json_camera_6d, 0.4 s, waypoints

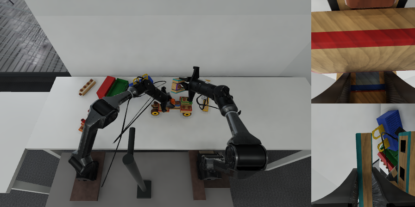R 131 -112 803, -58 -36 73, -11 92 37, 15. L 96 0 957, 70 41 58, 0 -82 57, 31. Camera 889, 0 -54 -84
{"right": {"position": [0.131, -0.112, 0.803], "rotation": [0.804, -0.134, 0.579, -0.111, 0.924, 0.367], "gripper": 0.015}, "left": {"position": [0.096, 0.000, 0.957], "rotation": [-0.711, 0.398, 0.580, 0.002, -0.823, 0.568], "gripper": 0.031}}

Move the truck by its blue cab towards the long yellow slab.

{"right": {"position": [0.133, -0.113, 0.808], "rotation": [0.813, -0.112, 0.571, -0.126, 0.925, 0.360], "gripper": 0.000}, "left": {"position": [0.141, -0.041, 0.951], "rotation": [-0.673, 0.418, 0.610, -0.040, -0.845, 0.534], "gripper": 0.000}}
